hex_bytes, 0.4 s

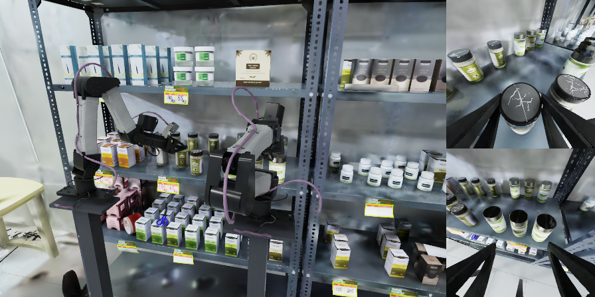R 142 298 929, 1 48 88, 100 0 -1, 80. L -192 368 1175, 81 33 48, 52 -2 -86, 56. Camera 477, 0 31 95, 100 0 0

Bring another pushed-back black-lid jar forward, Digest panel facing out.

8008008008008008001A07728896B15297E68A287E
